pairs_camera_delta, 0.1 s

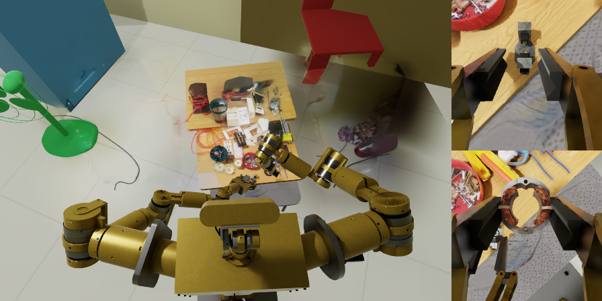R 233 109 1401, 23 23 95, 79 52 -32, 46. L 146 169 1489, 42 -5 91, 77 55 -32, 35. Camera 1404, -2 -50 -87

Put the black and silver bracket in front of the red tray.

R: position x=-3 y=+0 z=+1 rotation rx=+0.1 ry=-0.5 rz=+0.0 grip=-10 | L: grip=+3
